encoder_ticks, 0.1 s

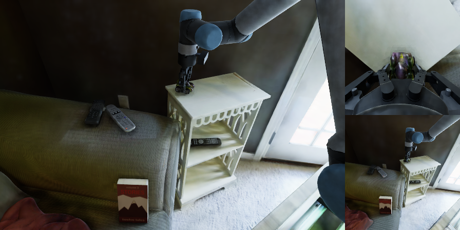R joints -189 -54 94 -130 -90 133, 662 27 23, -1 0 -100, -62 79 0, 61. Camera 71 501 441, 65 -45 -61, -55 -84 4
-105,1439,3118,565,1022,3558,61

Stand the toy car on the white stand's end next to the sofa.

-106,1440,3122,561,1022,3559,28
